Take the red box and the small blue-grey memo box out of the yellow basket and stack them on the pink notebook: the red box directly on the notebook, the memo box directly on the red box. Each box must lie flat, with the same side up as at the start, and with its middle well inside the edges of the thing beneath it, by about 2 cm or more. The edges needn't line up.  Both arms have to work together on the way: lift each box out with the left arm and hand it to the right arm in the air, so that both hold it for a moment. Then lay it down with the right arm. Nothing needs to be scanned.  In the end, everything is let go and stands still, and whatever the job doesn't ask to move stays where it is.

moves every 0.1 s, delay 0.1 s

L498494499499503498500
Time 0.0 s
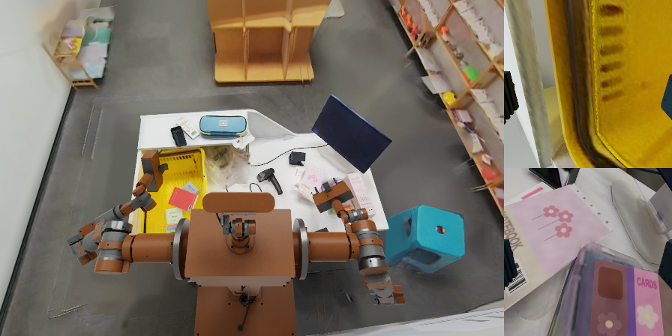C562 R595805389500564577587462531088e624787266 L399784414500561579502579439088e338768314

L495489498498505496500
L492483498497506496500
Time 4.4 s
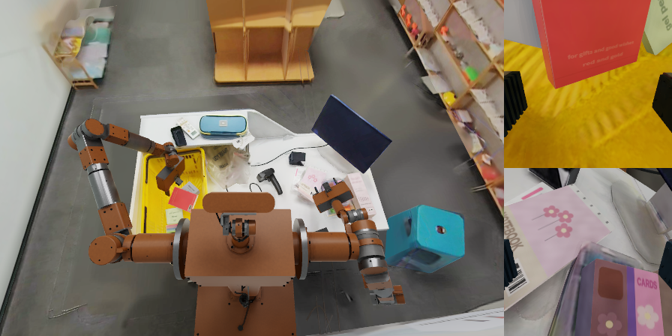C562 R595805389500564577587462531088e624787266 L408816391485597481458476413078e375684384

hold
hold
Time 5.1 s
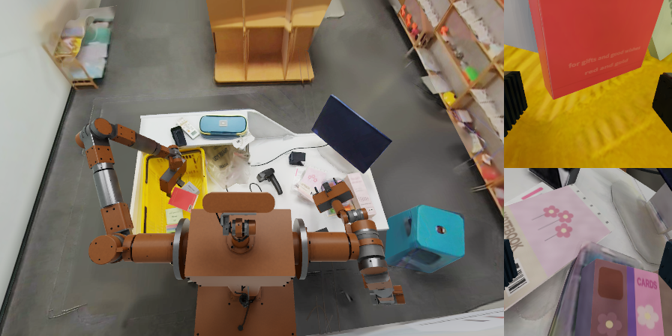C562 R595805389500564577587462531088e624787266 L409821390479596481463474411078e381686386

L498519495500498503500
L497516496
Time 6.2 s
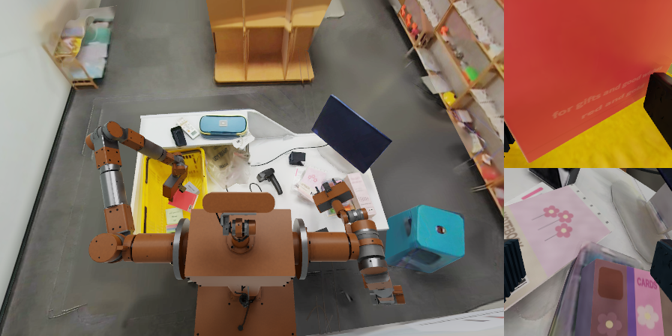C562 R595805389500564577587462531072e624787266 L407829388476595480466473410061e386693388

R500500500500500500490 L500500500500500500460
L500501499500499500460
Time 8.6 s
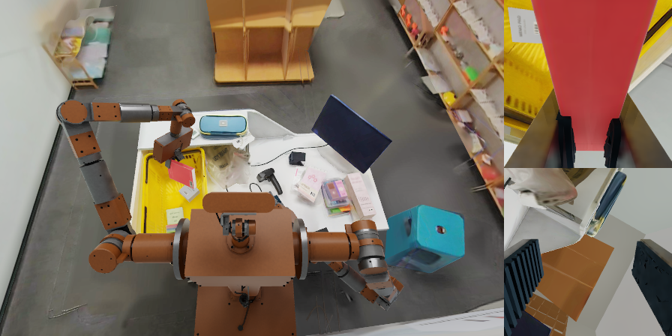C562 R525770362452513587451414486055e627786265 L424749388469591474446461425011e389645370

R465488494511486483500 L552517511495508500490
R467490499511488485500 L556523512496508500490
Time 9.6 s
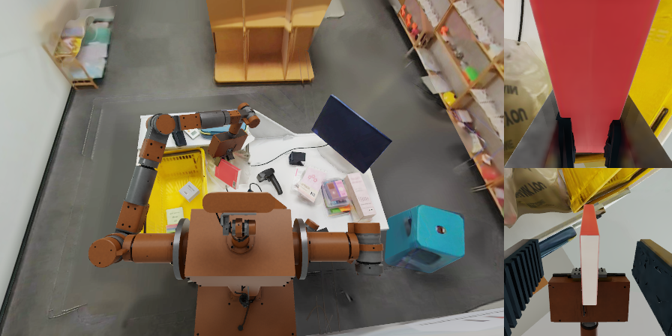C562 R497766363431517570432451445055e615794303 L469766397461587471432451445011e437672381

hold
hold
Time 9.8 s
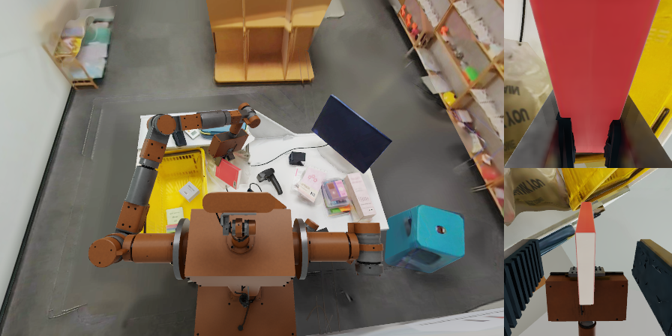C562 R496766363431517570433451445055e614794302 L469766398461587471432451445011e438672381

R490500514501501501500
R480500527503502502500
R481500524502501502500
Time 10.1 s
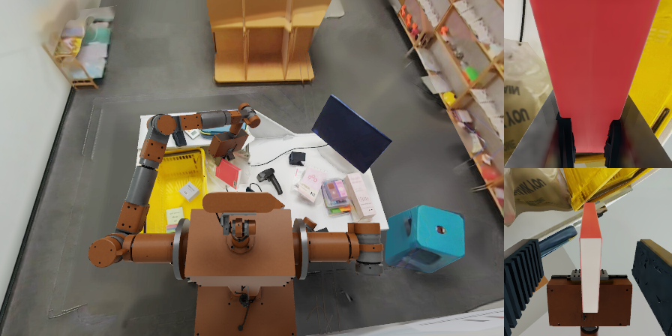C562 R494767367431516571432451445055e612795304 L469766398461587471432451445011e438672381

R485501518
R490500512e487502503
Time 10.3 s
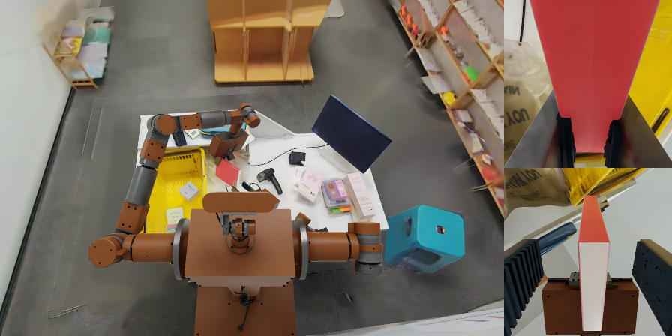C562 R491767371432514572432451445055e609795306 L469766398461587471432451445011e438672381

R493500507e491502498
R497501503
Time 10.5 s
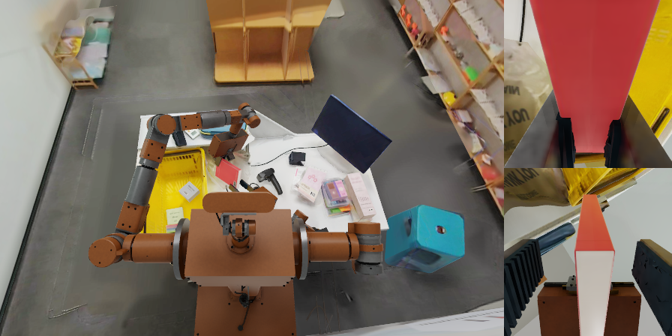C562 R488767374432514571432451445055e606796308 L469766398461587471432451445011e438672381

hold
hold
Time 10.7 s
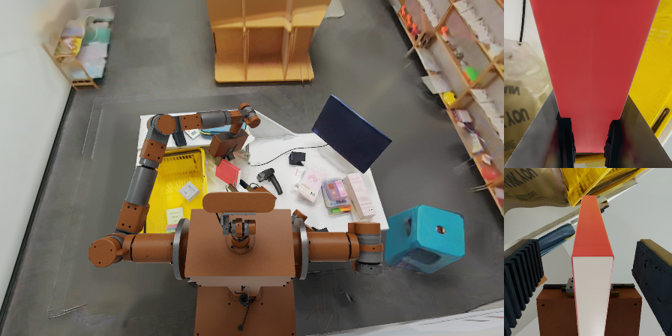C562 R487767374432514572432451445055e605796307 L469766398461587471432451445011e438672381

hold
R500500500501501500460
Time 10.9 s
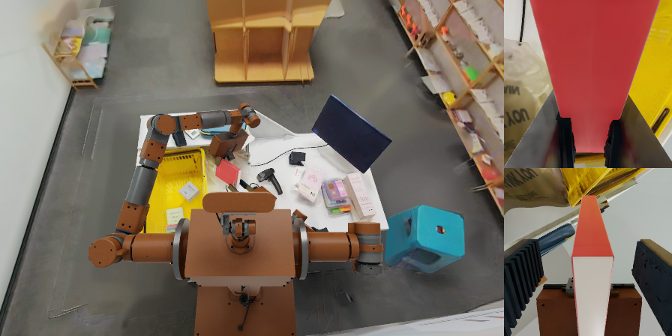C562 R487767374432514572432451445055e605796307 L469766398461587471432451445011e438672381

R500500500501501500460
R500501499500500500460
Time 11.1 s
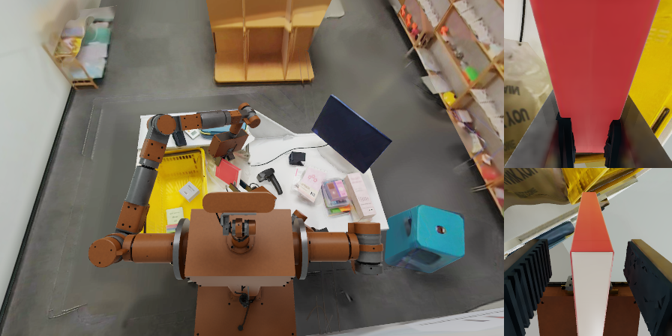C562 R488767375432513572432451445039e605796307 L469766398461587471432451445011e438672381

R500500500500500500468
R500500500500500500480
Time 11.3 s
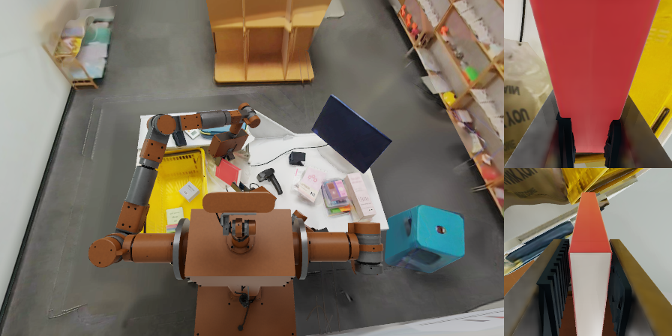C562 R487767374432513572432451445015e605796307 L469766398461587471432451445011e438672381

R500500500500500500490
R500500500500500500490
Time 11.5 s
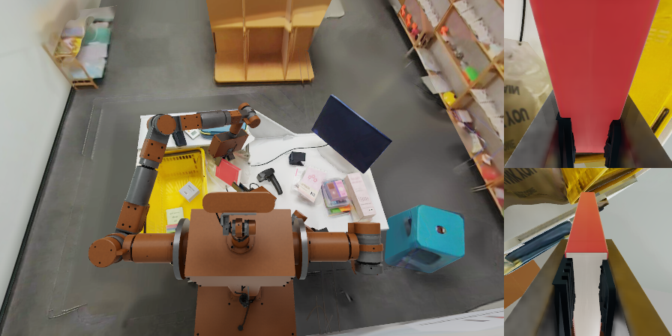C562 R487767374432513572432451445011e605796307 L469766398461587471432451445011e438672381

R500500500500500500490
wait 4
L503494502500500500540
L506487504500500500540
L509480507501499500540
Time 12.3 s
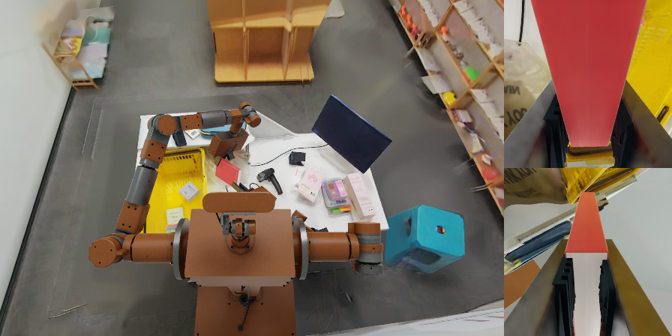C562 R487767374432513572432451445011e605796307 L469765398461587471432451446018e438672381

L512475509501499500540
R506502502497501499490 L507479507502495499540
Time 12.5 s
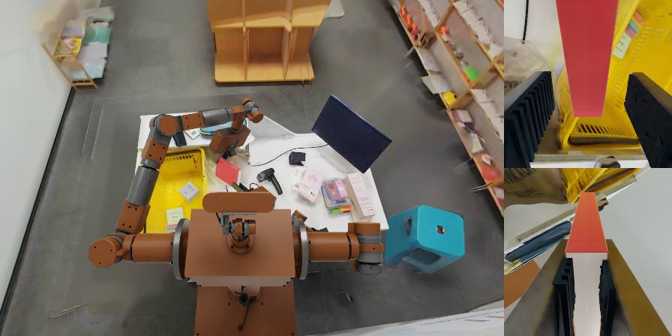C562 R487767374432513572432451445011e605796307 L472759400461587471432451446049e440671379

R512504504494503499490 L502485504503491498533
R525507509488507498490 L489497498505483497521
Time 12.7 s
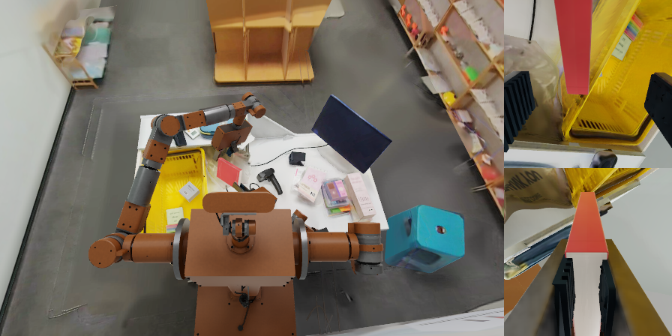C562 R489768375433516572431450448011e605796307 L474755401463588471433453442074e440670379

R535511512483510497490 L479510493507478495508
R543511514482514499490 L467519489509473494500
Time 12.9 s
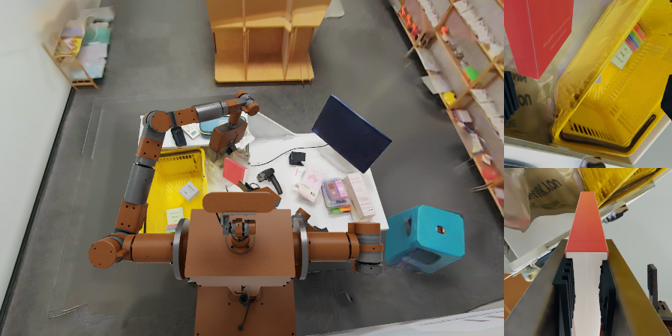C562 R494770376437524574428447455011e604796307 L473755400468590470438456435088e436667379

R550514516480518500490 L462526486510469493500
R549514515484522505490 L459527485509469493500
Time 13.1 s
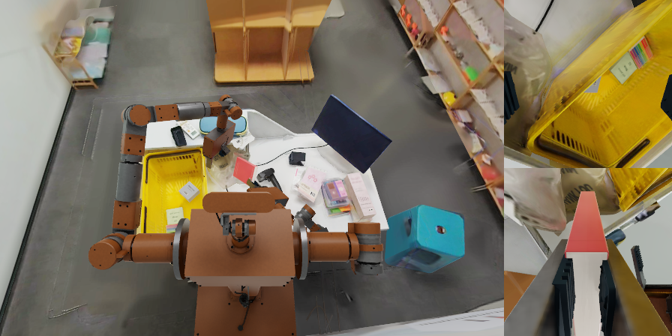C562 R504773380445535576423443471011e603796307 L466760398479593471451465420088e422661380

R546511514489526508490 L459527484509468493500
R544514509492529510490 L459528484509468493500
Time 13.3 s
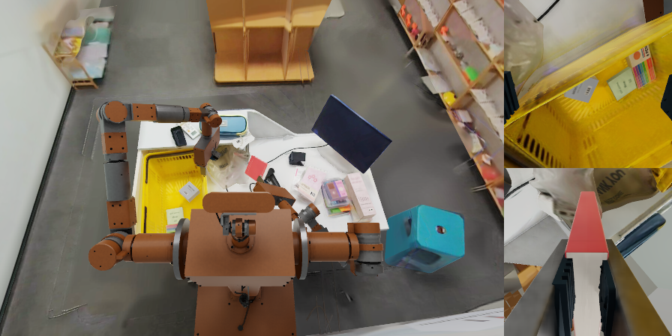C562 R517776384461544581423437497011e598797300 L456768394495597476475475406088e403655379

R541512508496532513490 L459528484510469493500
R539514506497532513490 L459527484510469493500
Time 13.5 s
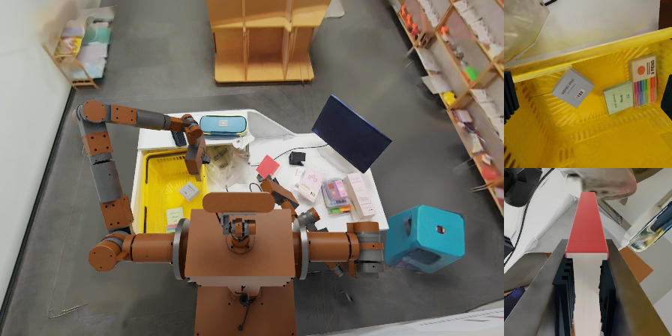C562 R528779387477545586430431518011e593798291 L448775391506599484497484401088e392651375

R539514507498533513490 L458528483509469493500
R538515506498532513490 L458528483508469493500
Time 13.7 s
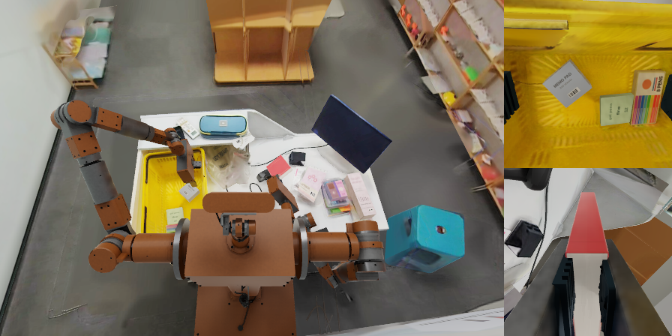C562 R535781388491545589441426531011e587798283 L441779389513599492514490402088e386647372

R537516505499531513490 L458528482508469494500
R536520502503528514490 L459531485508471496500e590513517
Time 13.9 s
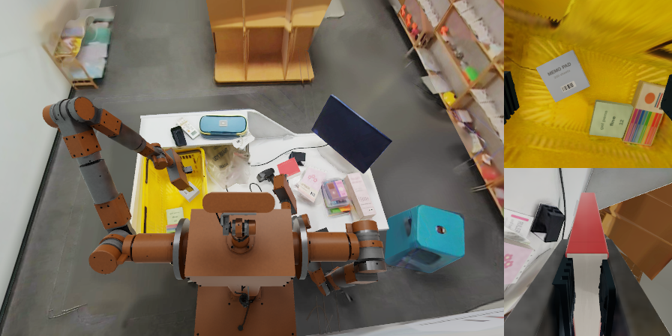C562 R546785390514546588463420547011e576796275 L432787385523597505541495409088e397641370

R534525500506525513490 L460534489508472497500e553542530
R534531496510522512490 L473539494505480498500
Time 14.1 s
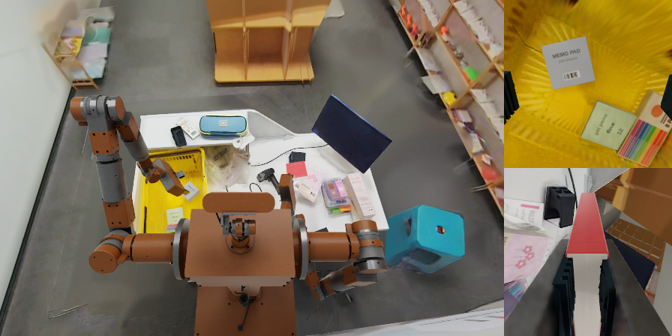C562 R554789391527544585483415550011e571794270 L424793384524595518560499420088e413645374

R531533494513519512490 L487543498503486497500
R527532493512515509490 L496541502500493498500
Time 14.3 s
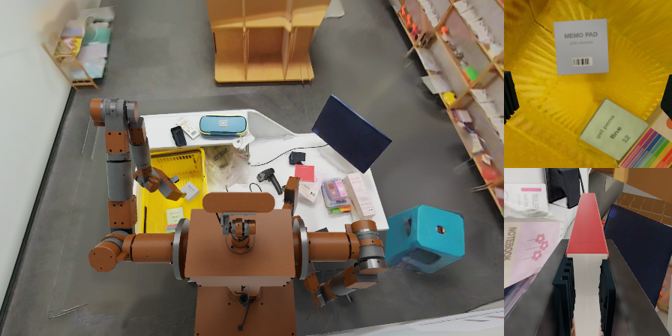C562 R561795390537540584500410543011e572793265 L419802383524594525570501429088e417657380

R523528494511512507490 L502538505
R516519495507508505490 L504527507
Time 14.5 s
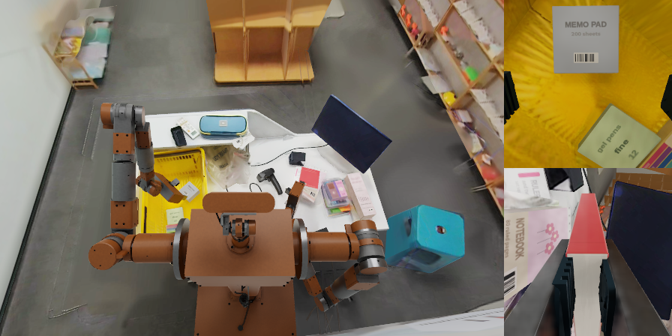C562 R567802389544534583511406533011e574792262 L418810385523594525572501431088e417667385

R510513497504505503490 L504517503
R505506499502503501490 L502508502
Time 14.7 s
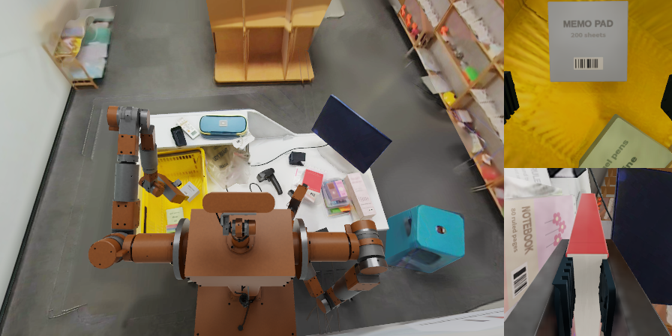C562 R571806388548532582516405528011e575792261 L419815386523594525572501431088e419672386

L501502500
hold
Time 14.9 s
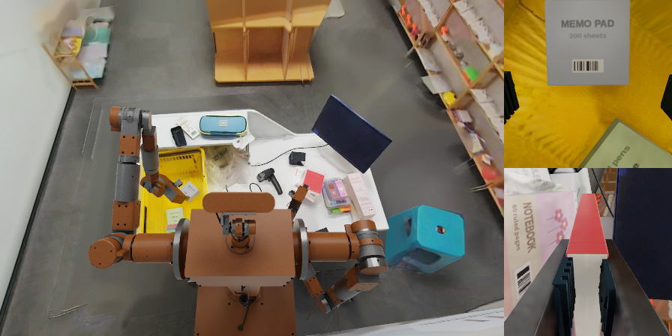C562 R571807387549531581516405527011e575792261 L419816386524594525572500431088e419673387

hold
R500505501502500499490 L502509502
R500509501503500499490 L504518505
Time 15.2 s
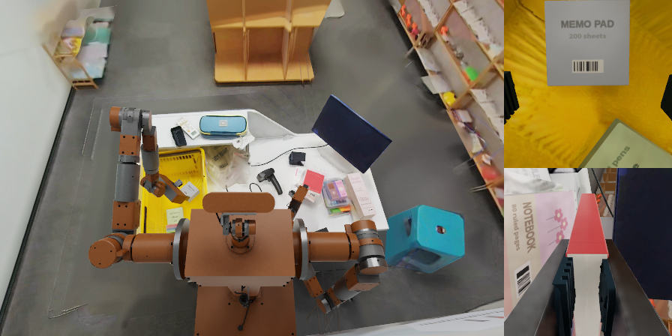C562 R571807387549531581516405526011e575792261 L420817386524594525572500431088e419674387

R500514501503500498490 L505524505
R500517502505500497490 L506527506
